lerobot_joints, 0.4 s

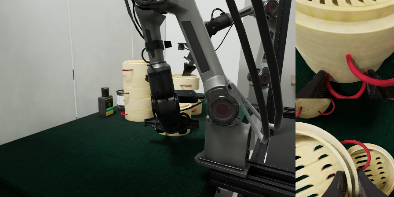R joints 38 83 -55 -11 45 24, 279 -126 172, 37 14 -92, 34 -94 -1, 14. L joints 9 118 -10 69 -61 13, 197 156 32, 33 -76 -56, -91 -41 1, 43. Camera -106 773 289, 53 -82 -22, -84 -54 0
{"right_j1.pos": 38.1, "right_j2.pos": 83.5, "right_j3.pos": -55.1, "right_j4.pos": -10.5, "right_j5.pos": 44.8, "right_j6.pos": 23.6, "right_grip.pos": 14, "left_j1.pos": 8.6, "left_j2.pos": 118.1, "left_j3.pos": -10.5, "left_j4.pos": 69.0, "left_j5.pos": -60.9, "left_j6.pos": 13.1, "left_grip.pos": 43}

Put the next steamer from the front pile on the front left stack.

{"right_j1.pos": 48.9, "right_j2.pos": 86.8, "right_j3.pos": -60.8, "right_j4.pos": -13.2, "right_j5.pos": 48.4, "right_j6.pos": 31.8, "right_grip.pos": 0, "left_j1.pos": 8.2, "left_j2.pos": 117.9, "left_j3.pos": -10.2, "left_j4.pos": 68.2, "left_j5.pos": -60.3, "left_j6.pos": 13.8, "left_grip.pos": 0}
